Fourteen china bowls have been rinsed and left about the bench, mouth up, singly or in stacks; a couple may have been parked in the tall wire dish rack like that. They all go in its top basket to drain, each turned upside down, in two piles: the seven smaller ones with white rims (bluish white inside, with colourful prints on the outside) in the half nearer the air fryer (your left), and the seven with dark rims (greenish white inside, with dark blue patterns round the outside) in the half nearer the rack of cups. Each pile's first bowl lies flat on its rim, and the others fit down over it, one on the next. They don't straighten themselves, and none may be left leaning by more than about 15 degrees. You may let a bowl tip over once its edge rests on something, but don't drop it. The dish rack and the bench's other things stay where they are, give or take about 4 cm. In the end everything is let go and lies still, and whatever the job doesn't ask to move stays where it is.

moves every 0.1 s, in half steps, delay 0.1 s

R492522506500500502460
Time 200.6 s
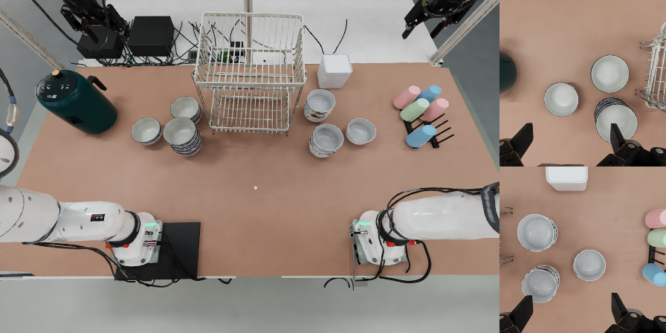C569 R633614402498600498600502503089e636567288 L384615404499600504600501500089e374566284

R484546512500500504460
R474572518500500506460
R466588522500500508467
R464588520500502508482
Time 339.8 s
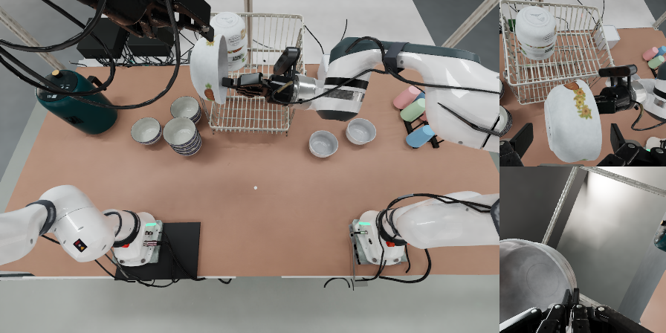C569 R481598348402478500480589541006e623565271 L474565339540582541591471471089e361565248

R490508524 L502504478494504494500
R494504514 L504502478494504494500
R498500506 L504504478494504494500
R502496500 L502504482494504494500
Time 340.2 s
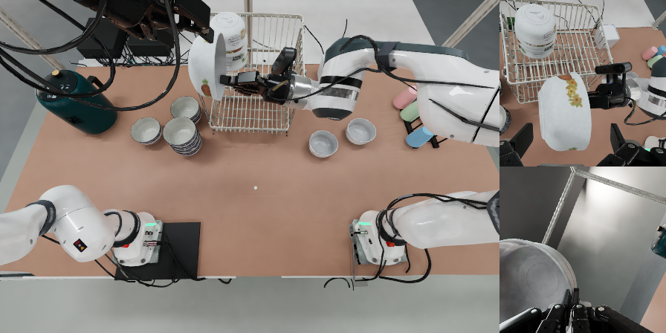C569 R479600352403477503480589540006e622566275 L474565338540582540591470471089e361566248

R504494496 L500502488496504496500
R504496494 L500502494
R506498494
R506498494 L504500498
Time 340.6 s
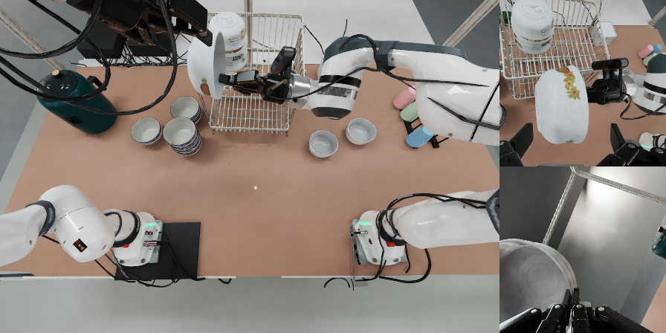C569 R478600352403477503480589541006e622566275 L474566336543582538590467471089e360566247

R506498496 L504500500
R506498496
R506498496
R506498496 L502500504
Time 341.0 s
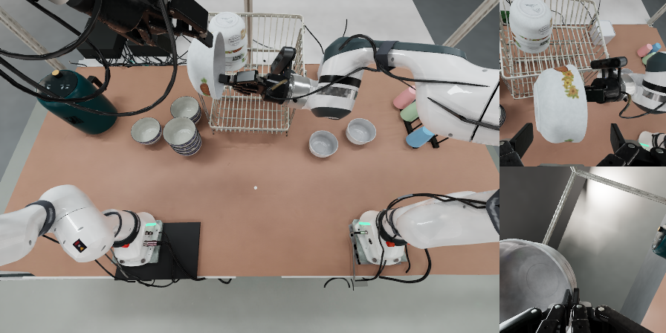C569 R478600352403477503480589541006e622566275 L474566336543582538590467471089e359566247

R506500496
R506502496
R506504496
R504504498
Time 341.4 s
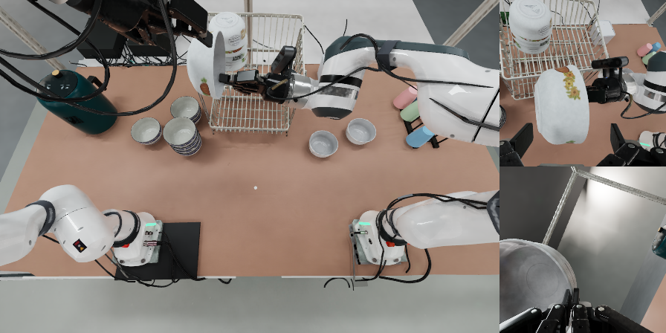C569 R478599352403477503480589541006e622566275 L474566336543582538589467470089e359566247

R504502500
hold
hold
hold
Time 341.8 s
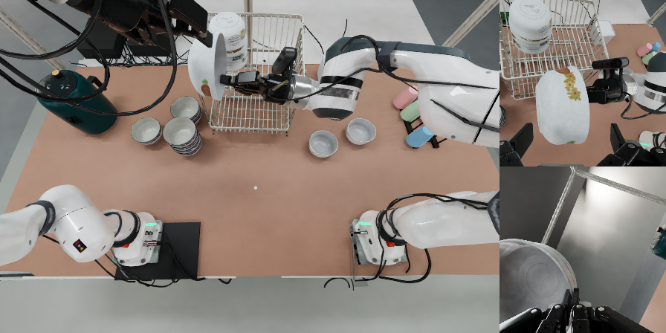C569 R479600352403478504481589541006e622566274 L474566336543582538589467470089e359566247

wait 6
L500502502
L500508506
L500516512
L500524516500500498500
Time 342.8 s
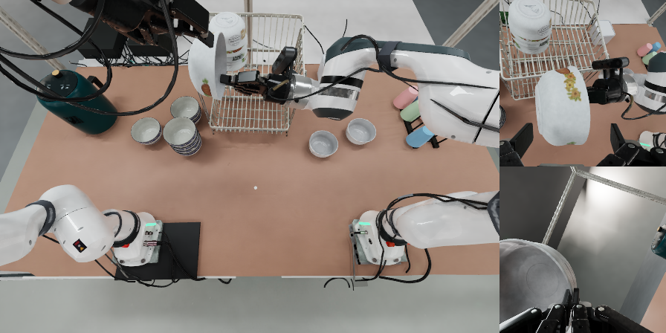C569 R479599352403477503481589541006e622566274 L474566337543582538589467470089e360566247

L500530518
L498534516
L496526510
L496524506
